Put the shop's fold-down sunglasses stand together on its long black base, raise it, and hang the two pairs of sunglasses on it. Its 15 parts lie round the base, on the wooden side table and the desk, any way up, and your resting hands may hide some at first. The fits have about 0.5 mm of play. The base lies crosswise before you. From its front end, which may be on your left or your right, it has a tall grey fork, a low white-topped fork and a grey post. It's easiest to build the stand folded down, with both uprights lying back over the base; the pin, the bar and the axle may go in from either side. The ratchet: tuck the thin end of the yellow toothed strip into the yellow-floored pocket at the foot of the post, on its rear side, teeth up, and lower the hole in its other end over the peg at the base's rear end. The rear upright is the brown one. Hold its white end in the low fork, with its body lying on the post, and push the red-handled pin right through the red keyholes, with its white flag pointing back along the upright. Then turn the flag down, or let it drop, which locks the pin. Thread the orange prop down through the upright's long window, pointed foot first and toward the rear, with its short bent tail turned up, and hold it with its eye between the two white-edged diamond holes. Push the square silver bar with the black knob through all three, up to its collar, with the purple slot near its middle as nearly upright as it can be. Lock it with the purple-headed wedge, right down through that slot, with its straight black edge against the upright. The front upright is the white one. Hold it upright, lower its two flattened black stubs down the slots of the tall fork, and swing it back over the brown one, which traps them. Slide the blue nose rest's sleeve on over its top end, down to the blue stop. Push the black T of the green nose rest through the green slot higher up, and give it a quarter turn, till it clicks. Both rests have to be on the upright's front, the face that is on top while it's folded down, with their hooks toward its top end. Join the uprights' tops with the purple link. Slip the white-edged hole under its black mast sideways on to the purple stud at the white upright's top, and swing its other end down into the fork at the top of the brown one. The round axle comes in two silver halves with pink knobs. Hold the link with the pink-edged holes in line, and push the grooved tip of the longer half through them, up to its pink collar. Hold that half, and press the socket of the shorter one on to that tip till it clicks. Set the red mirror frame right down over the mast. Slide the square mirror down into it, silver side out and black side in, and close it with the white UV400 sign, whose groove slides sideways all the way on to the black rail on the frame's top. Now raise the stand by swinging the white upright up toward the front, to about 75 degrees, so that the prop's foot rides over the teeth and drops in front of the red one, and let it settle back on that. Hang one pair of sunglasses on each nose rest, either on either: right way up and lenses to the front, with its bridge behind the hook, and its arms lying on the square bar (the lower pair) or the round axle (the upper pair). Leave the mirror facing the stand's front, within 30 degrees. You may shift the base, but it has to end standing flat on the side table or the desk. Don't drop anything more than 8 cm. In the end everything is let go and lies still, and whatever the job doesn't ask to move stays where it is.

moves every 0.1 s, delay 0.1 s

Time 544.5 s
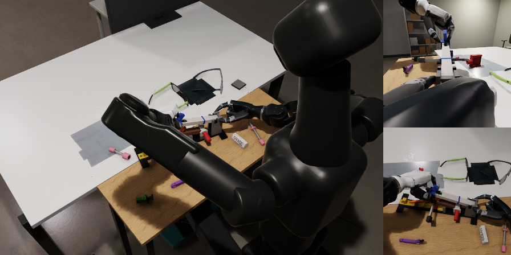C548 R524747485409498458458498591036e634723481 L492733468534589530479476595020e463653396

L497501499
L498500499
hold
L502501502501501499490
L506502504502502497490
L508504505500501498490
L510505505499501501490
L513504505
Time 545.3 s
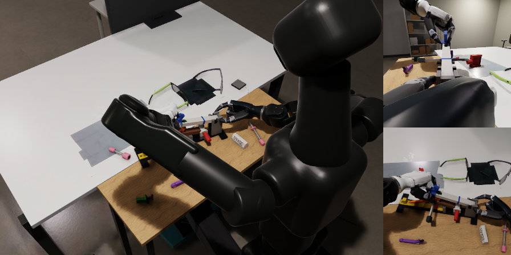C548 R524747486409498458458498591036e634723481 L492734469534589530479476595020e464653397

L514504505499502502490
L514504504
L516505505500502499490
L517506505500502497490e508503513
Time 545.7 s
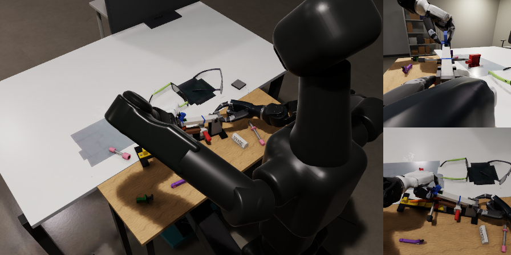C548 R524747486409499458458498591036e634723481 L494734471533590530478476595020e465653399

L516506504501502497490e508503512
L512504502
L509503501
L509503501
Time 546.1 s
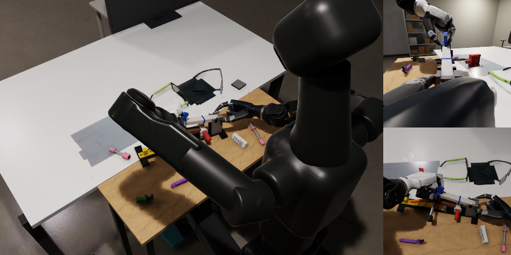C548 R524747486409499458458498591036e634723481 L495735471534589531478476595020e466653401

L508503501
L508503501
L508503501
L508503501
L508503501
L508503500
L508503501
L508503501
L508503500
L508503501
L507503501
L503502499499504500490
L498501498498506501490
L501501501501505498490
L506500503503502495490
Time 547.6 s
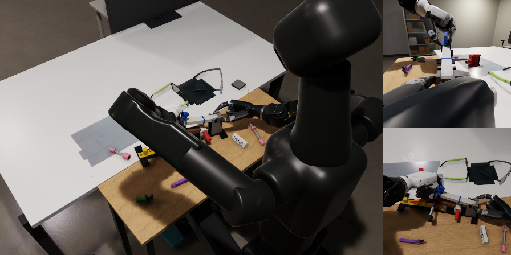C548 R524747486409499458458498591036e634723481 L495735471536589528483477596020e467653401

L506503502500501500490
L507505501497501506490e506499508
L509504502497501506490e508498510
L511503504499501503490
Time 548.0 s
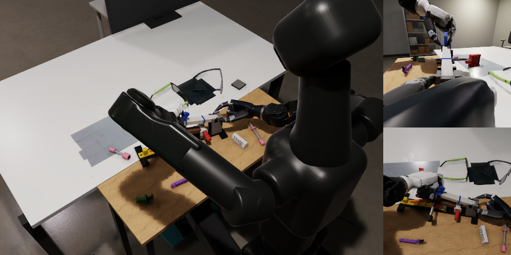C548 R524747486409499458458498591036e634723481 L496735471533590527482477596020e466653401

L511503504501502498490
L512503505504502493490
L513504504502502495490
L513504503
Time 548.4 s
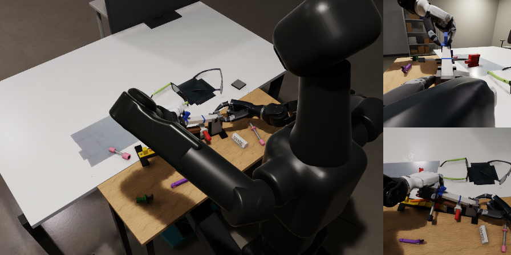C548 R524747486409499459459497591036e634723481 L497735473536588529482476595020e467654402

L511505502497502504490
L511506501496502507490
L513505503498502503490
L514504505501502497490e506504509
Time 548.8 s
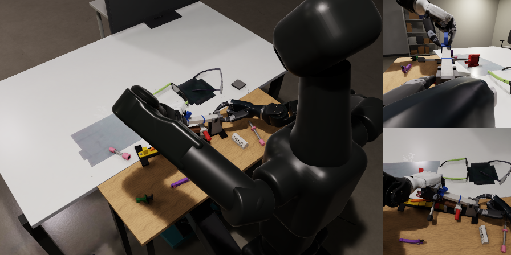C548 R524747487409499459459497591036e634723481 L498735473532591527482478596020e469653404

L514504504502502495490
L512503503502502497490
L510502502
L509503502
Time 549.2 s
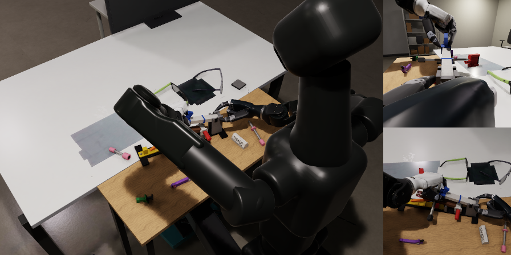C548 R524747487409499459459497591036e634723481 L499736474534590529482476595020e469654404

L508502502
L508502502
L508502502
L508502502
L508502501
L508502501
L508502502
L508502502
L508502501
L508502501
L507502502
L510503503501503497490
L512504505502504494490
L513506505500504499490
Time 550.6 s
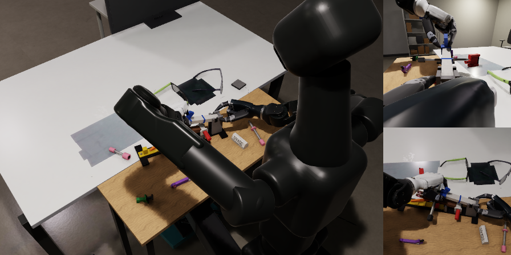C548 R524747487409499459459497591036e634723481 L501736474538588529483476596020e470654405

L512507503497502506490
L513505504497502506490
L516504505498503504490
L516505505501503497490
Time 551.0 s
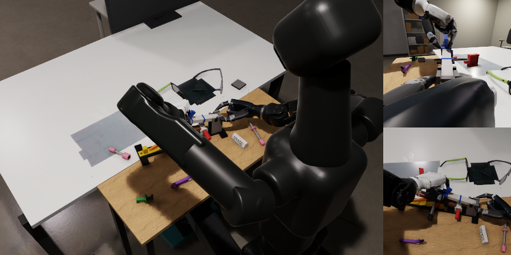C548 R524747487409499460460497591036e634723481 L501736476532591527484477596020e471654406

L516505504504503492490
R500500498 L517506503502503494490
R500500497 L517506502499502499490
R500500497 L515507501496502505490
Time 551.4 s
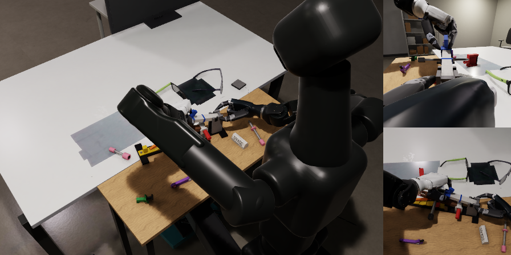C548 R524747488408499460460497592036e634723481 L503737477534590528484476596020e472655408

R500500497 L515508501495502508490
R500500497 L515505502498503501490e515497514
R500500498 L517504504502503494490e505507508
R500500498 L517505504504503492490
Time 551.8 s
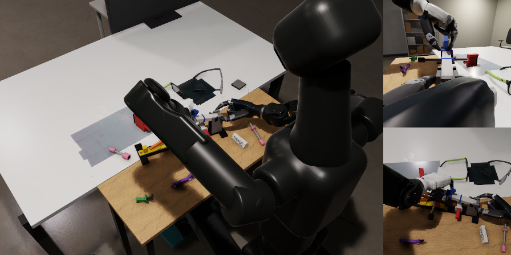C548 R524747488408499460460497592036e634723481 L505738477534590528484477596020e474654410

R500500498 L517505503503503492490
R500500498 L514506502499502499490
R500500498 L513508500496501506490
R500500498 L514506501497502505490
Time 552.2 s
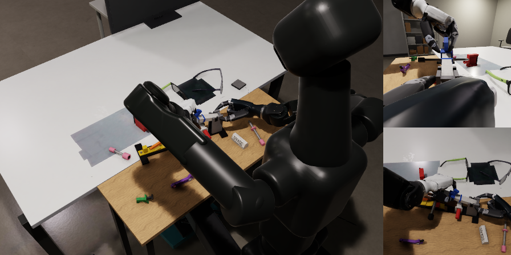C548 R524747488408499460460497591036e634723481 L507738478533590527484477596020e475655411

R500500498 L515503503
L514504502500502499490e510501509
L514504503502502495490
L514504503504503491490
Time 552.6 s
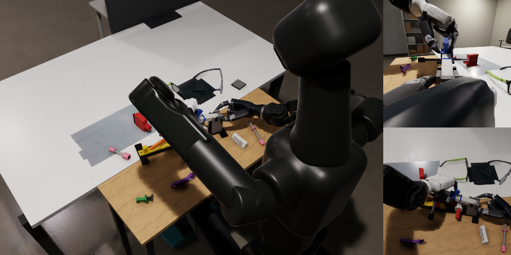C548 R524747488409499460460497591036e634723481 L509739479534590528484477596020e477655413

L511506501501502496490
L511508500497501502490
L510507500497501503490
L509506499498502502490
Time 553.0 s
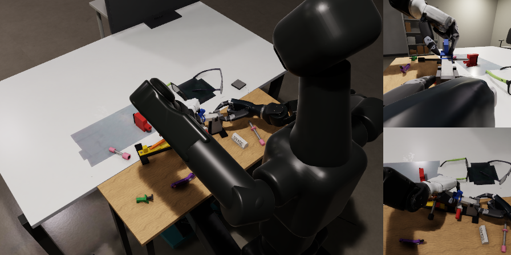C548 R524747488409499460460497591036e634723481 L511739480535590528484476596020e477656414

L507505498
L507505498
L507505499
L507505498
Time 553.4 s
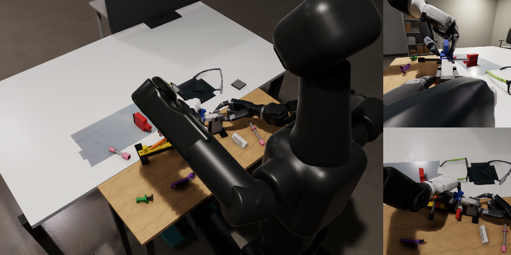C548 R524747488409499460460497591036e634723481 L511739480534590528485476596020e478656414

L506505498
L506505498
L507505499
L506505498
L506505498
L507505498
L507505498
L506505498
L507503501501502495490
L507500503503503491490
L506503502500502498490
L505505501497501506490
L506504501496501507490
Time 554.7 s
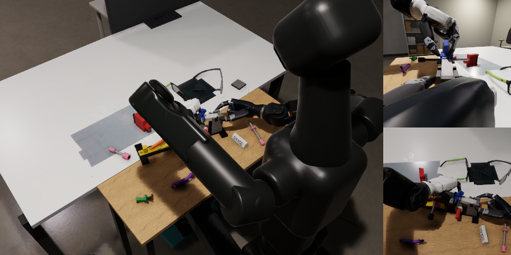C548 R524747488409499460460497591036e634723481 L511739480536589527486477596020e477656414

L507503502497502505490
L508502502501502499490
L507501503504502493490
L506503502502501496490
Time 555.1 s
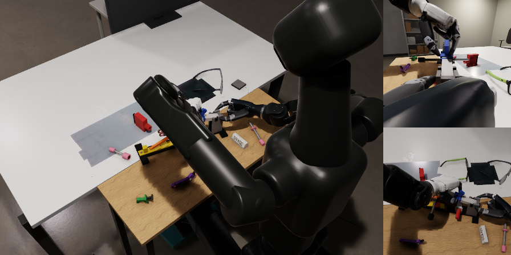C548 R524747488409499460460497591036e634723481 L511739480536589526486477596020e479655415

L505505500498500503490
L505504500498501504490
L506504501
L505504501
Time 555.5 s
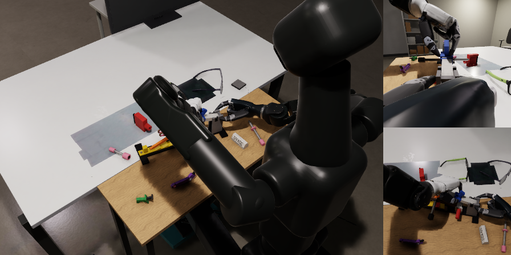C548 R524747488409499460460497591036e634723481 L512739480535590526486478597020e479655415

L505504500
L505504500
L505504501
L505504501
L505504500
L506504500
L505504501
L505504501
L505504500
L505504500
L503503500500500501490
L500502500500499502490
L499501500
L498500499500499503490
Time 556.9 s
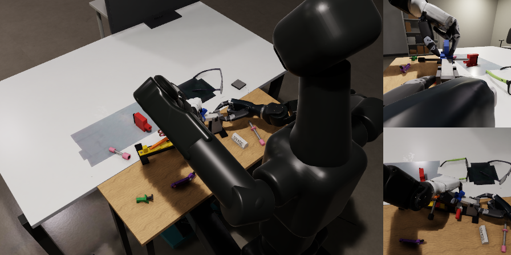C548 R524747488409499459460497591036e634723481 L512739480534591526486477596020e479655415

L497500499500499504490
L495499500500499504490
L495500501
L496500501
